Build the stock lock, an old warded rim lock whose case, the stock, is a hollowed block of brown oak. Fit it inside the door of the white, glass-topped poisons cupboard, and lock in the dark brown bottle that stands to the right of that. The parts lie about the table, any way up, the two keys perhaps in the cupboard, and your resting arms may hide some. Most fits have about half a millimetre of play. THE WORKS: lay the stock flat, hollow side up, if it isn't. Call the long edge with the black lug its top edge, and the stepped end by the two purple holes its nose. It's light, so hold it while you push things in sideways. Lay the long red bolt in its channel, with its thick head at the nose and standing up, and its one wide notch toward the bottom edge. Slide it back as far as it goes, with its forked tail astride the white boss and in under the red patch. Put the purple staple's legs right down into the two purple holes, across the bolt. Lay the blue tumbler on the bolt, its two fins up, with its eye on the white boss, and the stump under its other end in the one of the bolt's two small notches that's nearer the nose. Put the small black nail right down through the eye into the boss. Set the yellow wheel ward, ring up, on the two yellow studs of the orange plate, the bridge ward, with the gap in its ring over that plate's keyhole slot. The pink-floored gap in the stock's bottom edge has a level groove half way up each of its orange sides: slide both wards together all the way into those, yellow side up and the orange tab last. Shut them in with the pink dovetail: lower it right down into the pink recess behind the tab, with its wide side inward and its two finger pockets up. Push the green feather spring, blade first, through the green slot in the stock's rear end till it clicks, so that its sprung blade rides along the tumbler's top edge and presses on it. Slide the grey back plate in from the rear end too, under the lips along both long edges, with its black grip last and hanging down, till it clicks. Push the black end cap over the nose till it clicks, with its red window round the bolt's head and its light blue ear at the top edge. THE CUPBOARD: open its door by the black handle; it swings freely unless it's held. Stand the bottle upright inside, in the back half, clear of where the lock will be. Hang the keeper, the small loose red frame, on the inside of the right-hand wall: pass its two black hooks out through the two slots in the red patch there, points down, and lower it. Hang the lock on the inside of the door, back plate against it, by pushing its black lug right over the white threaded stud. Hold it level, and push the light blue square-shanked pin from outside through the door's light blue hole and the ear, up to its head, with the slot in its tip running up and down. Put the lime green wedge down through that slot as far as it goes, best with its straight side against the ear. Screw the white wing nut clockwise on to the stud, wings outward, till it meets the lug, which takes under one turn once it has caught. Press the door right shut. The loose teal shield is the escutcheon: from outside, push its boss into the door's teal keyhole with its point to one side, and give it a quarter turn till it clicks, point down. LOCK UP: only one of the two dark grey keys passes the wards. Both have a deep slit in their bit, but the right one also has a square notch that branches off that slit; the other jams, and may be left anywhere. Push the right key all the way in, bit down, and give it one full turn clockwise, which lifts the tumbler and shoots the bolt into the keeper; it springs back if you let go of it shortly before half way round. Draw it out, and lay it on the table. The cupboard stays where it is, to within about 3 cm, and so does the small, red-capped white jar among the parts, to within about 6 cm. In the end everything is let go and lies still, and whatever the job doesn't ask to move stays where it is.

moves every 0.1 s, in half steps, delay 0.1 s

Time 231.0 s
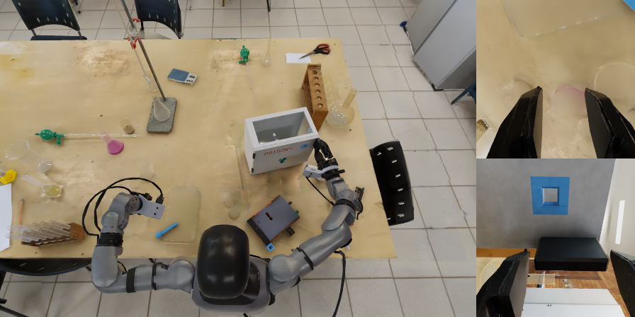C564 R571700362477499597499400499065e566678281 L416721313504596528466527410033e412677253

R498500502500502500481
R498500500500500500489
R500500500498500500494
R500500500498500500494
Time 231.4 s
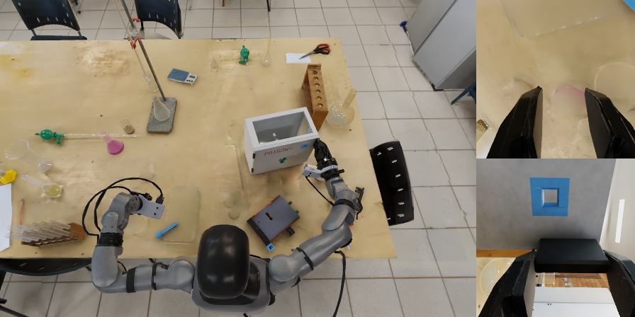C564 R571700362478499597499400499052e566678281 L415721313504596528466527410033e412677253

R500500500500500500494
R500500500500500500504
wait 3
R502500474500492500500
R503500448500484500500
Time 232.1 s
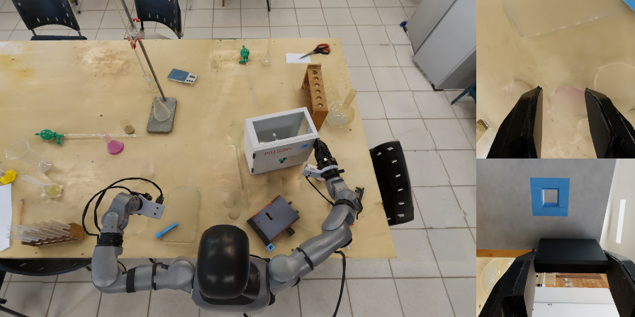C564 R571700361477500597499400500052e566678280 L415721313504596528466527410033e412677253

R500502428500478500500
R497502424500476500500
R491504424500476500500
R491502422500476500500
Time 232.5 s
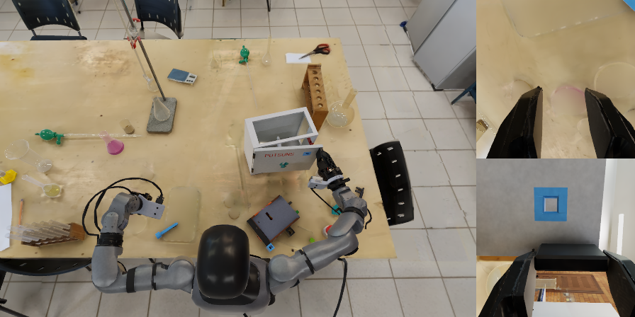C564 R571700350465500594499400500052e569676275 L415721313504596528466527410033e412677253

R483504423500476500500
R481504425500476500500
R476504427500476500500
R474504427500476500500
